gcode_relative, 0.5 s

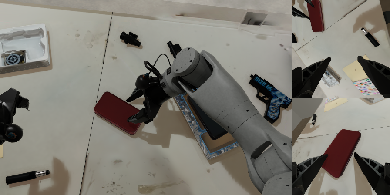R 398 -3 28, -17 68 -72, 96 -5 -28, 81. L 319 275 168, 26 -8 -96, -81 52 -26, 82. Camera 85 -14 865, 39 -5 -92, -3 -100 4

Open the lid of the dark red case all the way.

T1 G91 G1 X-26.0 Y20.8 Z12.5 A1.2 B3.8 C-5.5 S81.8
T2 G91 G1 X0.0 Y0.0 Z0.0 A0.0 B0.0 C0.0 S82.2
